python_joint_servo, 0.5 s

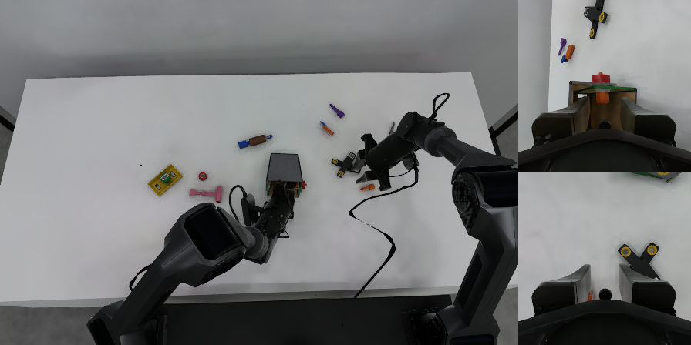R joints -3 127 -75 25 50 64, 375 -205 67, -6 34 -94, 98 21 2, 29. L joints -56 137 -54 -33 -49 -97, 336 -27 48, 75 -39 -53, -58 -1 -81, 33. Camera 20 38 954, 38 2 -93, -1 -100 -2
right.servo_j([-0.058, 2.217, -1.316, 0.430, 0.875, 1.116])
right.gripper.move(0.029)
left.servo_j([-0.981, 2.397, -0.945, -0.577, -0.858, -1.685])
left.gripper.move(0.033)

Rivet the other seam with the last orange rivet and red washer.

right.servo_j([-0.157, 2.202, -1.243, 0.319, 0.826, 1.105])
left.servo_j([-1.026, 2.173, -0.736, -0.745, -0.878, -1.437])
left.gripper.move(0.035)
